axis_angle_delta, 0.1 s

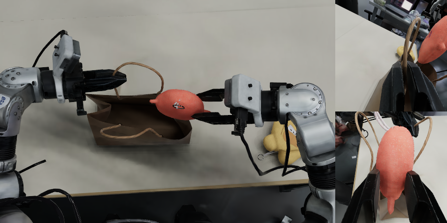R 269 -90 235, 8 95 -30, 100 -9 -2, 22. L 330 41 209, 10 -99 -14, -89 -15 44, 4. Camera 91 -37 936, 24 -1 -97, -3 -100 0

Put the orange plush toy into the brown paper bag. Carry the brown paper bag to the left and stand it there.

right position: 0.2 3.9 -0.6; rotation: 0.46 0.35 0.82 0.8; gripper: 0.0
left position: 0.0 0.0 0.0; gripper: 0.0
